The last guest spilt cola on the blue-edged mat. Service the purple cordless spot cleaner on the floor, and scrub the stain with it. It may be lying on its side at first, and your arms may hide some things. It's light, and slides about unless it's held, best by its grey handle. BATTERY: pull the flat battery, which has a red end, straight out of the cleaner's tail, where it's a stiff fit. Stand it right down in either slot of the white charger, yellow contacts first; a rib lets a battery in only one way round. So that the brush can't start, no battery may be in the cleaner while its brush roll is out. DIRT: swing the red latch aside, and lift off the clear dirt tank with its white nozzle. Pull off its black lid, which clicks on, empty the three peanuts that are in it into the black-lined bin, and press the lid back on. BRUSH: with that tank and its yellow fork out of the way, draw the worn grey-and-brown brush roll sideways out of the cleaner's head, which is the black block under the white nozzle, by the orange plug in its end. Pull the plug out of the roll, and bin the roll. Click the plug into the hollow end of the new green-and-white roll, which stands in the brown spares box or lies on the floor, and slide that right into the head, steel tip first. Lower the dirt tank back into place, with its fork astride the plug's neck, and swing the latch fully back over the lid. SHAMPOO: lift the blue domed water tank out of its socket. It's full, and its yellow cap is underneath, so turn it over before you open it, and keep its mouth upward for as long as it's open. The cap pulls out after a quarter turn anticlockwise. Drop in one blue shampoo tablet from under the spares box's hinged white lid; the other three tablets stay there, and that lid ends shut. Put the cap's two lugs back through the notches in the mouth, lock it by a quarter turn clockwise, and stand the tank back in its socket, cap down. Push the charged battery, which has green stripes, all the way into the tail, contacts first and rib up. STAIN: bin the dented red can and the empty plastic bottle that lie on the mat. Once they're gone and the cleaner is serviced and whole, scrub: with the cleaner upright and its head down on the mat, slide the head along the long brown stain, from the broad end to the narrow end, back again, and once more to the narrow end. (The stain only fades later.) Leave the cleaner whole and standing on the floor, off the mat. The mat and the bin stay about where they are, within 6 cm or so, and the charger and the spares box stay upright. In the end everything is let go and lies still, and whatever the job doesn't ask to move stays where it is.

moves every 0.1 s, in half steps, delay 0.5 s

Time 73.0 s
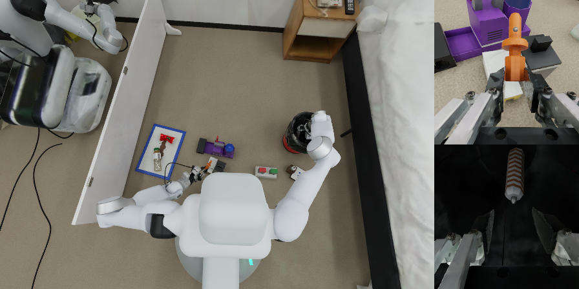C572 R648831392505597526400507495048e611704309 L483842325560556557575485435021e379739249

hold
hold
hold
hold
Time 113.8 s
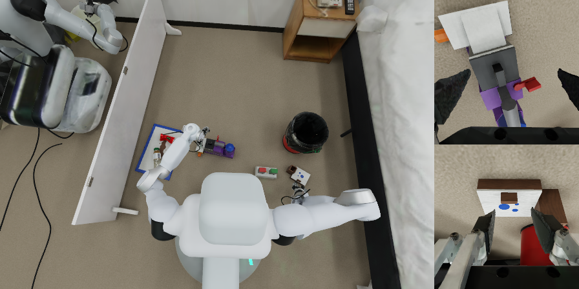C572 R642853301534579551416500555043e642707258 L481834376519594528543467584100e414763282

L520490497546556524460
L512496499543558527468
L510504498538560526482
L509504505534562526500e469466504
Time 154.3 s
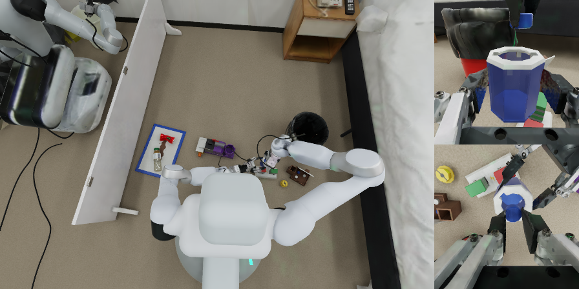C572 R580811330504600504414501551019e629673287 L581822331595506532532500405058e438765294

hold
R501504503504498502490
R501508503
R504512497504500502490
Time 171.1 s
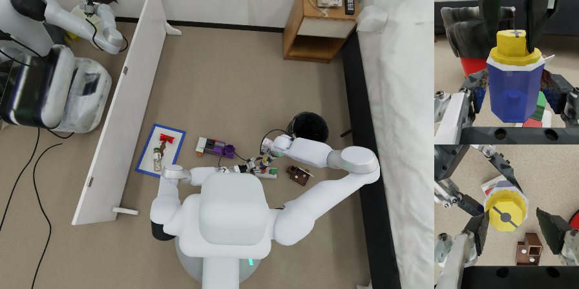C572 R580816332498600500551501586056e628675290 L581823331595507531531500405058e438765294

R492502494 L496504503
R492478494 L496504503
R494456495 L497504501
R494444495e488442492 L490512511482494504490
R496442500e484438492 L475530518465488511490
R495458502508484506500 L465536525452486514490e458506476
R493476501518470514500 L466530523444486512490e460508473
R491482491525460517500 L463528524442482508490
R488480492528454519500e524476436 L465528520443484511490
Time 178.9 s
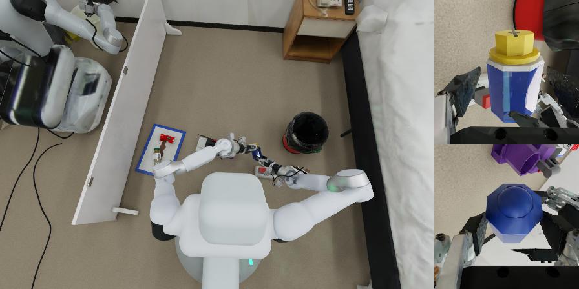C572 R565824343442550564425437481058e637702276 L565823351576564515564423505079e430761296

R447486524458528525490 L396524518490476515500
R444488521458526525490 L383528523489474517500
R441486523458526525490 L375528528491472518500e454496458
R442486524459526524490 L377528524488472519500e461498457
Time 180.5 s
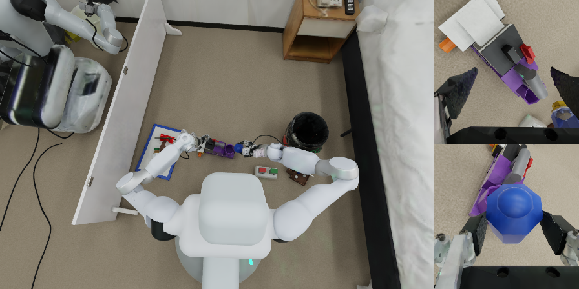C572 R533823356440574530493458590058e629707288 L478831366531590530567457561087e395750277

R484522510484510510490 L371532528489470517500
R495524504 L369530531488470519500
R497512501 L368532529487470520500
R496500500 L369532527488468519500e533508537
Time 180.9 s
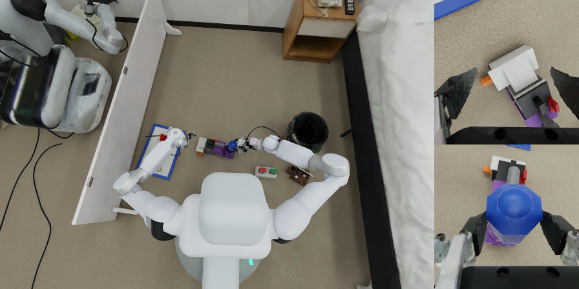C572 R523822359432571520517489598058e625713293 L451837372514595527558470576087e393748277

R496496500 L394526517490474515500e531508532
R496496500 L422520511492480512500
R496496500 L461510507495490506500
R496496500 L488504501
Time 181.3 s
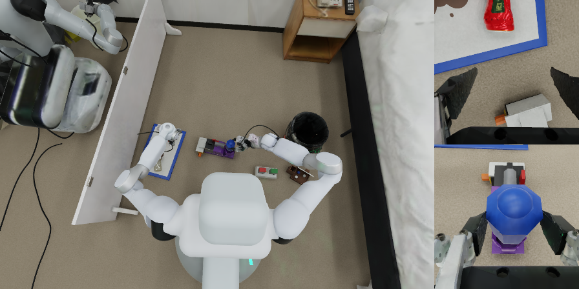C572 R521826361430569517524500597058e621717295 L425843378496598520543483589087e396748281

R496496500 L499504497
R497496501
hold
hold
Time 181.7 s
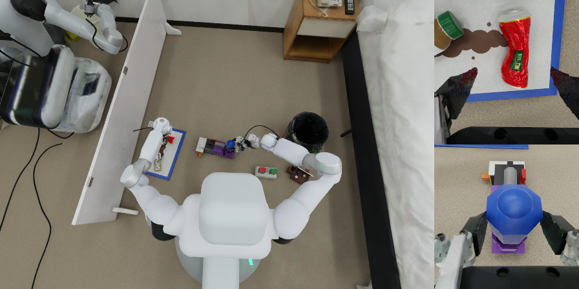C572 R521826361430569517524500597058e621718295 L406848382484598513530492595087e401749287

hold
hold
hold
hold
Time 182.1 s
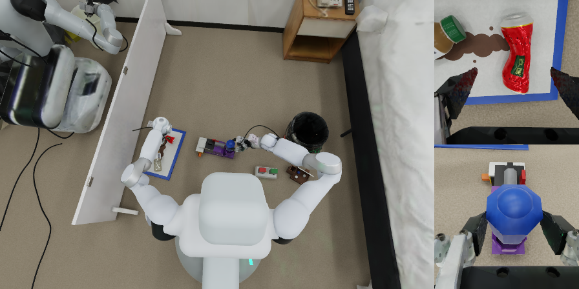C572 R521826361430569517524500597058e621718295 L405848382483598512529493596087e402749288

L499520506
L495540513
L492552512
L485554508
L485554503
L486552502
L488540501
L488530501
L493514501
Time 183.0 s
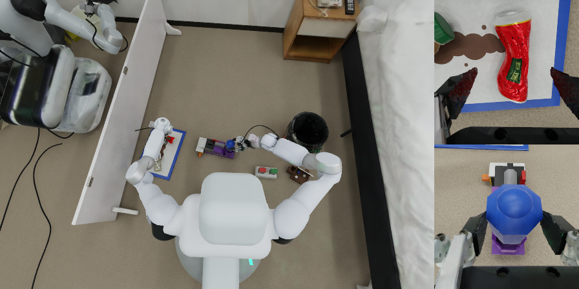C572 R521826361430569517524500597058e621718295 L405856385484598512530493595087e406750292

L496504500
hold
hold
hold
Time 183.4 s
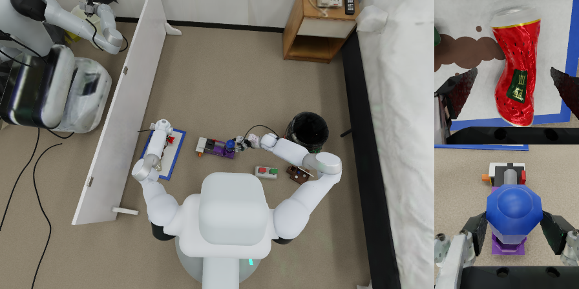C572 R521826361430569517524500597058e621718295 L403865386484598512529493595087e412752296

hold
L500500500500500500460
L500500500500500500460
L500500500500500500460
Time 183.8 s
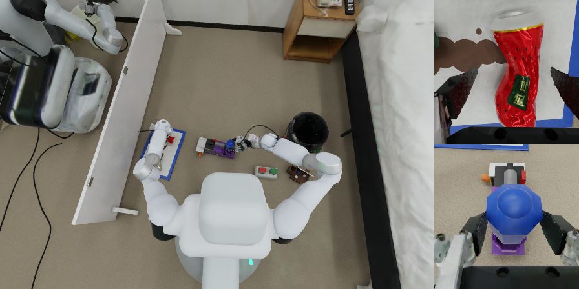C572 R521826361430569517524500597058e621718295 L403866386483598512529494596087e413752297

L500500500500500500460
L500500500500500500460
L500500500500500500460
L500500500500500500460
L500478500
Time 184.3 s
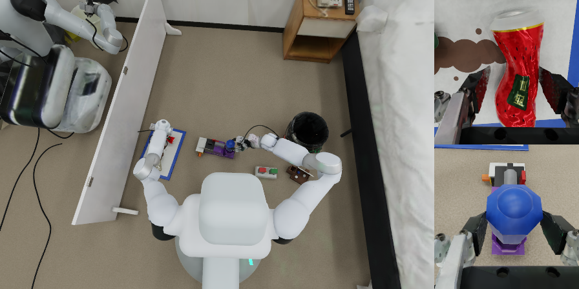C572 R521826361430569517524500597058e621718295 L403866386483598512529494596055e413752297

L500456500
L501444503
L503442504
L505466503
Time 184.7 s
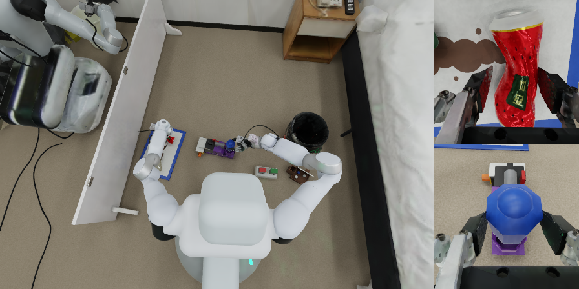C572 R521826361430569517524500597058e621718295 L403866386483598512529494596052e413752296

L503488504
hold
hold
hold
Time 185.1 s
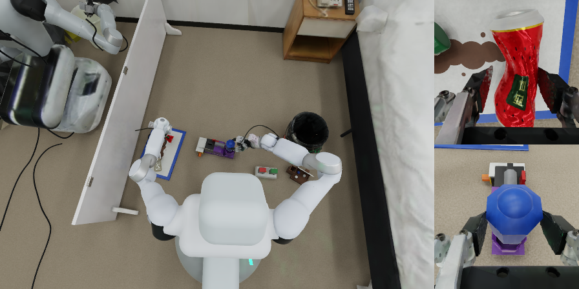C572 R521826361430569517524500597058e621718295 L402858386483598511529494596052e409750294

R501504498
R504506497499502502490
R504520497
R504534497
R504534497
R504528497
R505524498
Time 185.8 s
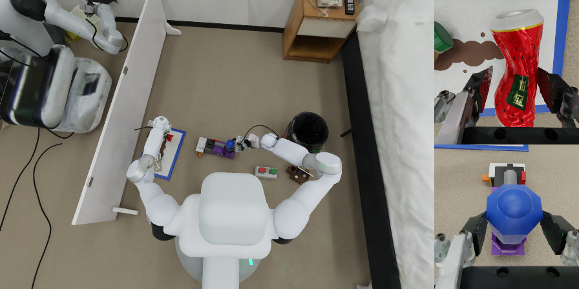C572 R520826361429568517524500597058e621718295 L403855386483598512529493595052e407750293

R504522497
R504532497
R504542497
R505548496
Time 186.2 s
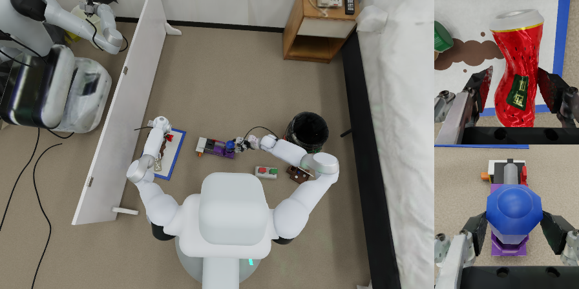C572 R520830361429568518525501597058e619720296 L403855386483598512529493595052e407750293

R507550495
R500500500500500500490
R500500500
R502510501
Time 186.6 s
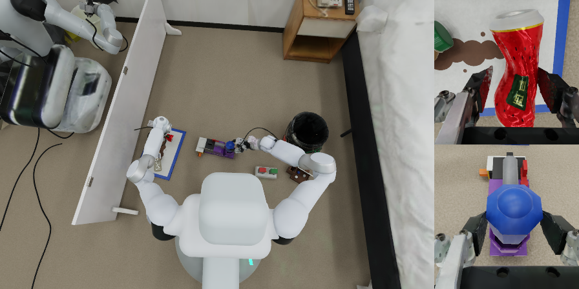C572 R520834362428568518525500597058e618722296 L403855386483598512529493595052e407750293

R501506498
R502504496
R502504496
R505522496
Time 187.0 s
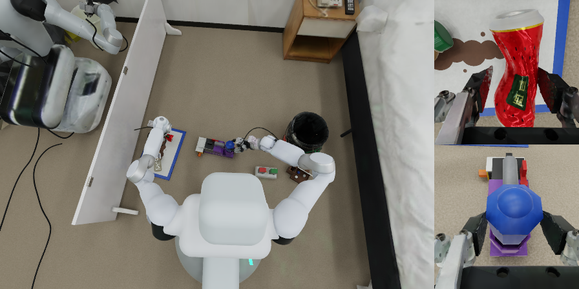C572 R520834363428567518524500597058e617723297 L403855386483598512529493595052e407750293

R505538496
R505530494
R507536490
R506532492
R506534492499498497490
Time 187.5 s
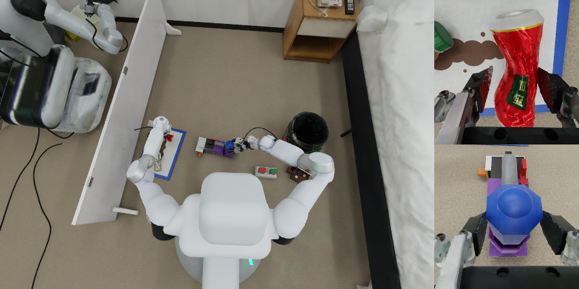C572 R520835363428567518524500597058e617724297 L403855386483598512529493595052e407750293

R505524494
R505520494
R506520492
R506524492
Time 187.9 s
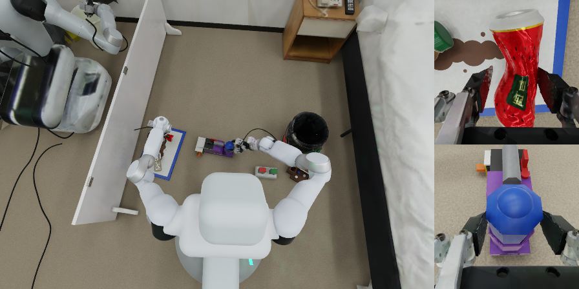C572 R520840363428566518525500597058e615726298 L403855386483598512529493595052e407750293

R506524492
R508524493
R508520493
R508516493
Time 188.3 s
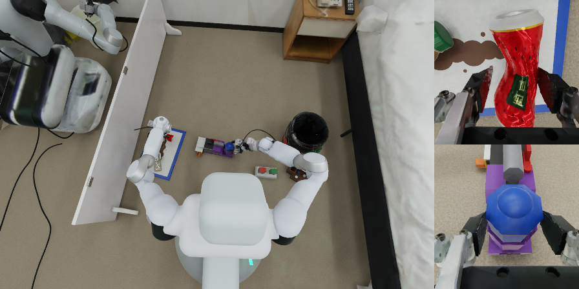C572 R520843363428567518524500597058e613728298 L403855386483598512529493595052e407750293

R506516492
R507516490
R509516491
R509516491
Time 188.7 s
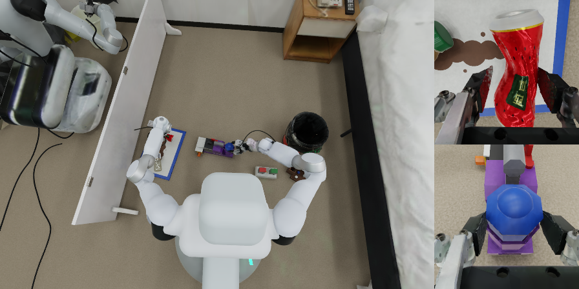C572 R520845363427566518523499597058e612730298 L403855386483598512529493595052e407750293

R509516491
R509516491
R509516491
R509516491
R509516491
R509516491
R509516491
R509516491
R505512494
R505508496500500500490
R505508496500500500523
R505508496499500497522
R505508496499500497520
R503506495498500499506
R503506495
R502506496
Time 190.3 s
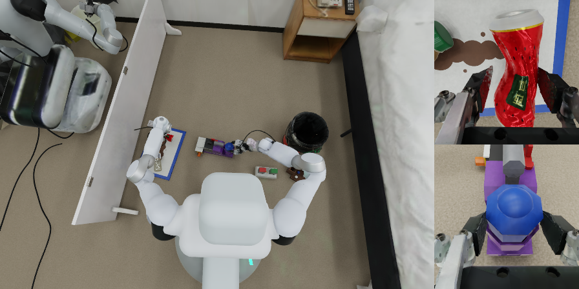C572 R519845363427566518523499597059e611730299 L403855386483598512529493595052e407750293

R504506497
R520490492
R536474487
R553460485
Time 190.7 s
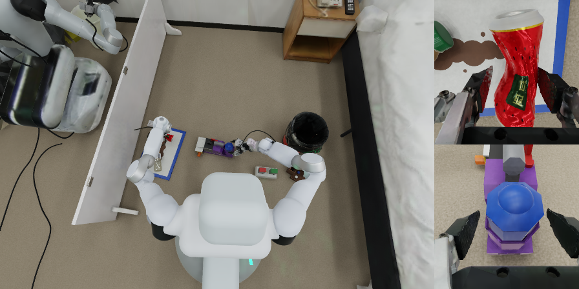C572 R520846363427566518523499597079e611730298 L403855386483598512529493595052e407750293

R558454480501498498500
R586468468505486487500
R611484459507474477500
R626494457509470473500e545460460
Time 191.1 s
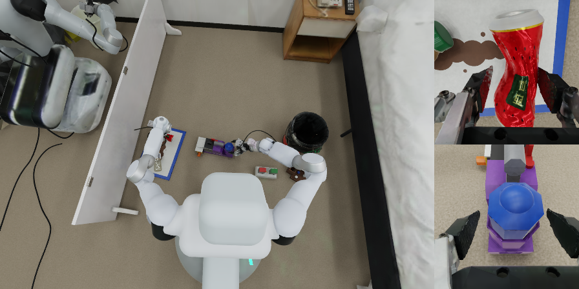C572 R522844363427566518523500597079e613729298 L403855386483598512529493595052e407750293

R628498458509468473500e541468456
R627496460508470475463
R626494461511470474463
R629496459509470473473
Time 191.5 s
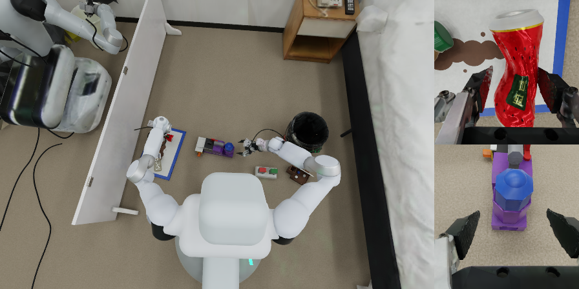C572 R537836358430570515516496599079e623720292 L403855386483598512529493595052e407750293

R628498453509470473491
R629498456509470473500e528480449
R627498455508470475500e528484445
R623498458508472475500
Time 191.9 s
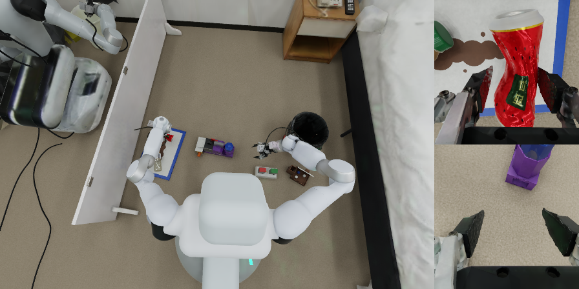C572 R563835350442582505491487599060e631712284 L403855386483598512529493595052e407750293

R624498456508472475500
R624496456508470475500
R627496455508470475500
R625498454508470475500
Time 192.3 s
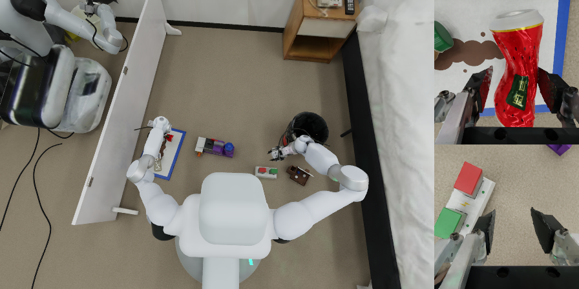C572 R590835341459591500465484592043e636705276 L403855386483598512529493595052e407750293

R625498454509470473500e515490436
R623498453509470473500e513492435
R620498454511468474500
R596498462508474480500
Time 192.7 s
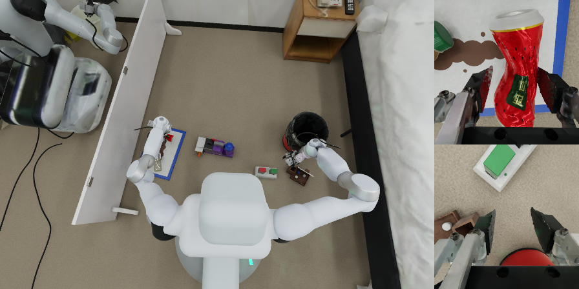C572 R616834333477597499442487581043e641701266 L403855386483598512529493595052e407750293

R571500467504482484500
R532504481502490492500
R506504488
R499504493
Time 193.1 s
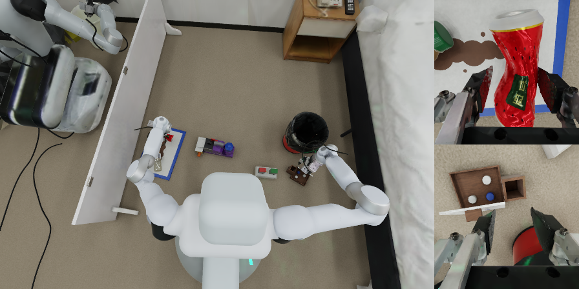C572 R643833325497600504423495564043e644699254 L403855386483598512529493595052e407750293

R500504496
R500504496
R501504494
R503502495
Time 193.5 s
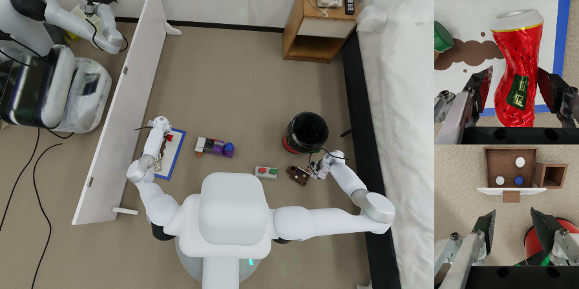C572 R655832321506600508416501554043e645697248 L403855386483598512529493595052e407750293

R501504494
R501504494
R501504494
R501502494
R501502494
R500502496
R502502496
R502502496
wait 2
R501530498
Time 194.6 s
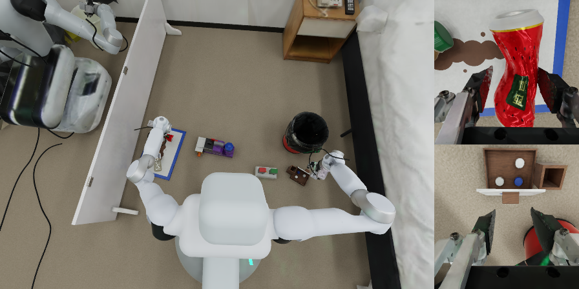C572 R655833321506600508416501554043e644697249 L403855386483598512529493595052e407750293

R503558499
R505562496
R509550496
R509540500
R506536501
R504522500499500497495
R504508497499500497495
R503500499500500500495
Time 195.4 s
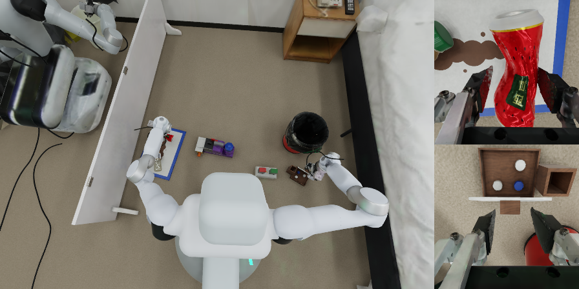C572 R655842321505600508416500554043e644700254 L403855386483598512529493595052e407750293

R502500501500500500495
R500500500500500500495
R503500499500500500495
R503500499500500500495
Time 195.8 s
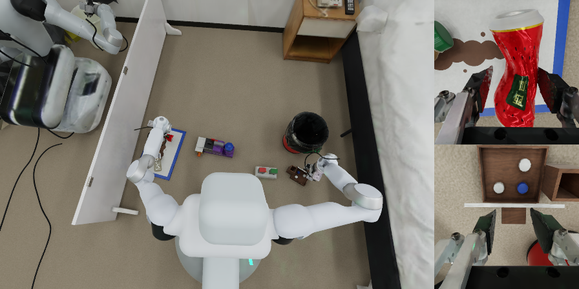C572 R656848321506600508416501554040e643703258 L403855386483598512529493595052e407750293

R501500498500500500495
R501500498500500500495
R501500498500500500495
R501500498500500500495
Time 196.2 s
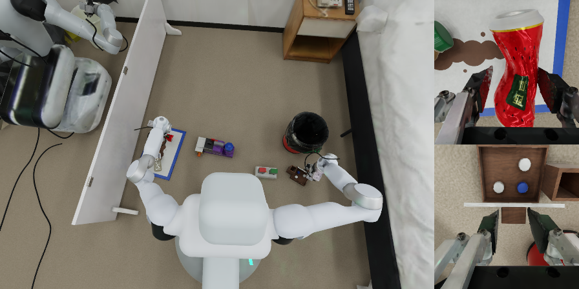C572 R656848321506600508416501554034e643703258 L403855386483598512529493595052e407750293

R501500498498500499495
R501500498498500499495
R503500499500500500508
R496506487506500497500
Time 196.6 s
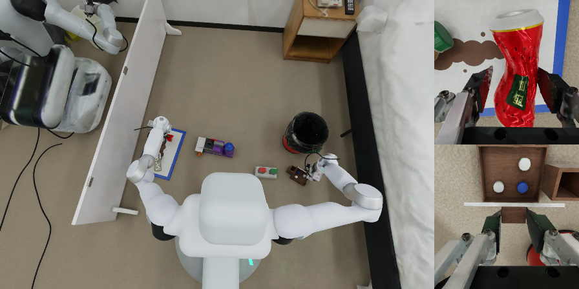C572 R656848321506599508416501554028e643703258 L403855386483598512529493595052e407750293

R486510475511500492500
R475520458514500489500
R469528448514498489500
R468538445514498489500
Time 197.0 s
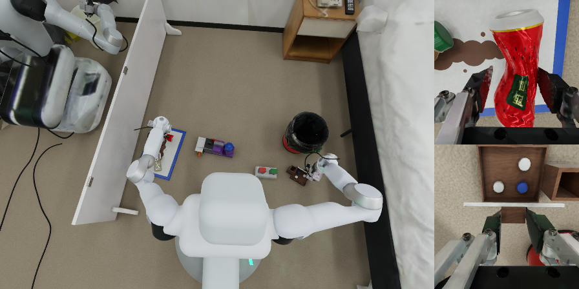C572 R656848321506600508416501554028e643703258 L403855386483598512529493595052e407750293

R471540451514500489500
R473546457514500489500
R477550461514500489500
R482550470514498491500
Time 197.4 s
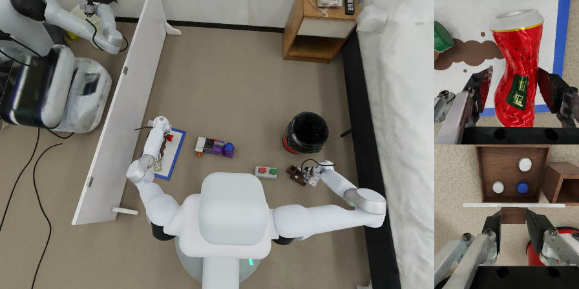C572 R654850318513597519416501554028e644702253 L403855386483598512529493595052e407750293

R487544477514498491500
R490534484508498493500
R493526487505500496500
R497516492503500499514
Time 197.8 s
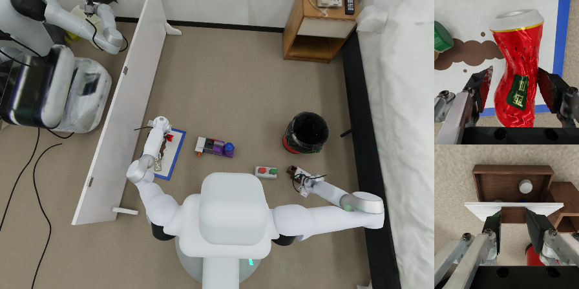C572 R650857311521592532416501555028e643704252 L403855386483598512529493595052e407750293

R498508495500500500514
R501502498498500499510
hold
Re500504491
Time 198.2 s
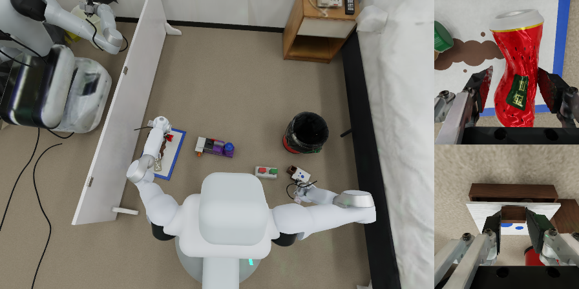C572 R648864308527588540416501554028e642711256 L403855386483598512529493595052e407750293

Re500504491
hold
R497484492
R493468487
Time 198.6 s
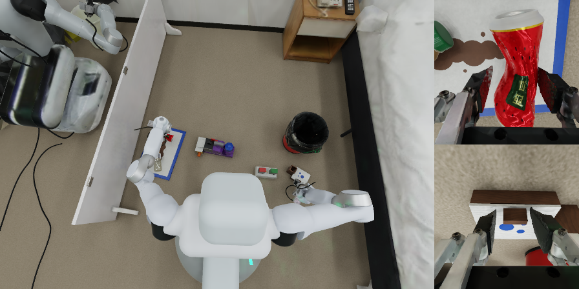C572 R647866307527588540416501554040e641712256 L403855386483598512529493595052e407750293

R485456481
R479450480
R484470487
R489490499
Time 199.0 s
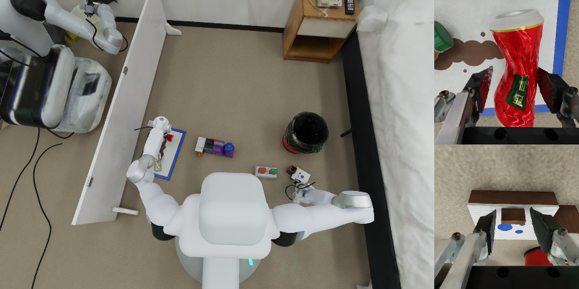C572 R647865307527588540416501554040e642712255 L403855386483598512529493595052e407750293

R495500502
hold
hold
hold
